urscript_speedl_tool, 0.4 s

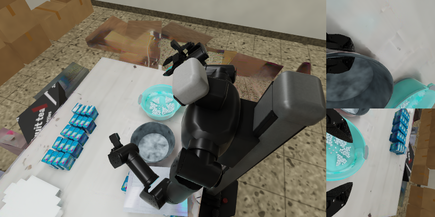R -5 852 934, -74 67 -1, -1 0 100, 92. L -194 1124 487, 18 79 58, 86 -41 30, 9. Camera 1182, 0 81 58, 100 0 0

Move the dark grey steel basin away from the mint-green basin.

speedl(in_tool([0.000, 0.000, 0.000, 0.00, 0.00, 0.00]), a=5) # right
rq_move(0) # right
speedl(in_tool([0.072, -0.066, -0.062, 0.23, 0.19, -0.34]), a=5) # left
rq_move(255) # left
